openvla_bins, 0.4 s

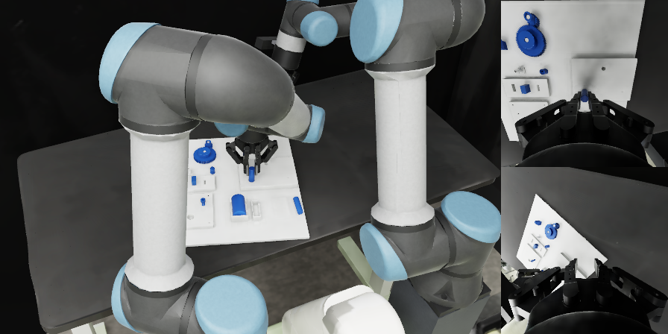R 62 -179 1432, -25 85 47, 68 -20 71, 36. L 3 2 1335, 0 75 66, 100 -5 6, 15. Camera 974, 0 -73 -68

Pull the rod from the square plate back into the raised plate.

128 128 128 128 128 128 107 128 131 129 133 128 128 0
